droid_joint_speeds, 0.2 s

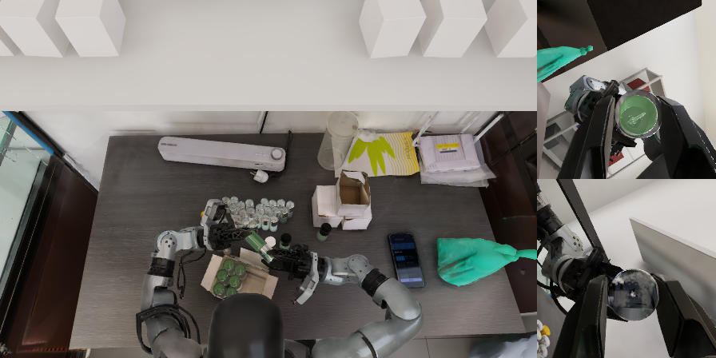R joints -59 -70 68 -5 -17 -54 -39, 222 -24 250, 12 93 34, 35 -36 86, 29. L joints -54 40 -15 24 -101 72 -51, 276 20 249, -1 -91 40, -36 38 85, 29. Camera 53 -16 1038, 42 -1 -91, 0 -100 1

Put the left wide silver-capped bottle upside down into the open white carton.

[0.00, 0.01, 0.00, -0.02, 0.00, -0.02, 0.01, 1.00, -0.02, -0.01, -0.01, 0.03, 0.03, 0.00, -0.04, 1.00]
